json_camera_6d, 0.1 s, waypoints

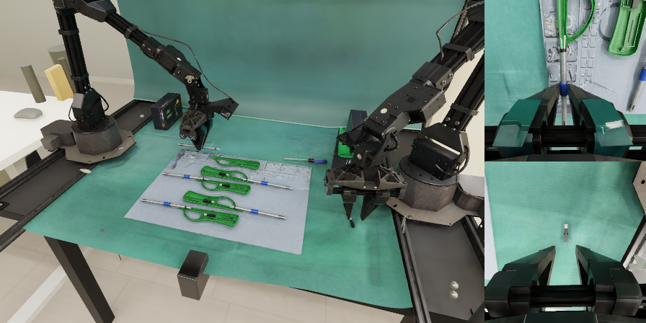R 252 111 627, 0 82 57, 100 4 -7, 24. L -128 -52 864, 2 82 57, -27 55 -79, 9. Camera 493, -1 -82 -57
{"right": {"position": [0.252, 0.111, 0.627], "rotation": [0.080, -0.568, 0.819, 0.997, 0.044, -0.067], "gripper": 0.024}, "left": {"position": [-0.128, -0.052, 0.864], "rotation": [0.963, 0.138, -0.231, -0.268, 0.551, -0.790], "gripper": 0.009}}

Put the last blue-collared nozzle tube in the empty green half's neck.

{"right": {"position": [0.254, 0.111, 0.628], "rotation": [0.077, -0.571, 0.818, 0.997, 0.035, -0.069], "gripper": 0.025}, "left": {"position": [-0.128, -0.052, 0.864], "rotation": [0.963, 0.137, -0.233, -0.269, 0.552, -0.789], "gripper": 0.000}}
